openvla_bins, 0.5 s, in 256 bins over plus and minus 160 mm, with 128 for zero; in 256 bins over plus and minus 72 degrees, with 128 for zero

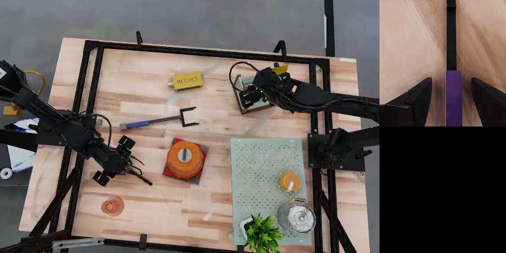R 230 -145 953, -28 -37 89, -90 41 -11, 34. L -231 149 982, 38 47 80, -54 81 -22, 37. Camera 1005, 1 -25 -97

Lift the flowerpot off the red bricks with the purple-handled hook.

128 128 128 128 128 128 107 128 129 128 128 128 127 0
